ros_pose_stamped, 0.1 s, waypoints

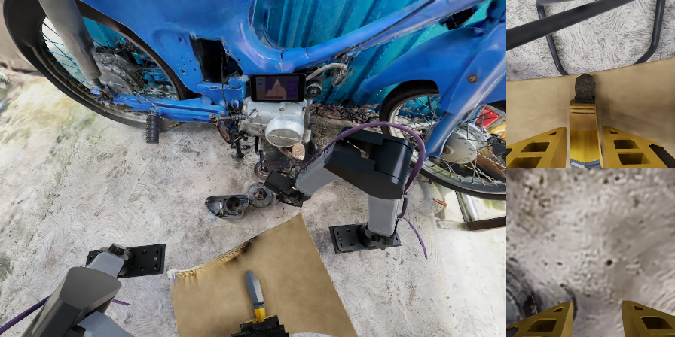R 189 -168 37, 25 -11 -96, -40 -92 0, 28. L -157 -2 283, 20 -10 -97, -9 99 -13, 19. Camera -31 29 810, 41 -9 -91, -10 -99 5
right_pose: {position: {x: 0.1888, y: -0.1683, z: 0.0369}, orientation: {x: 0.970, y: -0.202, z: 0.133, w: 0.030}}
right_gripper: {position: 0.0284}
left_pose: {position: {x: -0.1575, y: -0.0019, z: 0.2830}, orientation: {x: -0.053, y: 0.992, z: -0.058, w: 0.099}}
left_gripper: {position: 0.0191}

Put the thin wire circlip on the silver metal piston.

right_pose: {position: {x: 0.1441, y: -0.1570, z: 0.0410}, orientation: {x: 0.990, y: -0.105, z: 0.088, w: 0.016}}
right_gripper: {position: 0.0291}
left_pose: {position: {x: -0.1584, y: -0.0038, z: 0.2790}, orientation: {x: -0.064, y: 0.992, z: -0.059, w: 0.096}}
left_gripper: {position: 0.0000}
